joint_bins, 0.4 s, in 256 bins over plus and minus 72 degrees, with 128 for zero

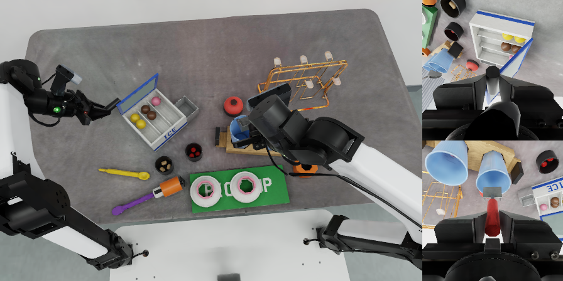R joints 48 81 82 -63 18 30, 263 -95 232, 53 14 -84, -23 97 1, 17. L joints 18 106 101 -85 42 62, 365 297 196, 19 -63 -75, 72 61 -33, 17. Camera 35 33 796, 35 -2 -94, -8 -100 -1

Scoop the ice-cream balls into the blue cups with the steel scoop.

131 158 151 139 121 115 1 128 128 128 128 128 128 33
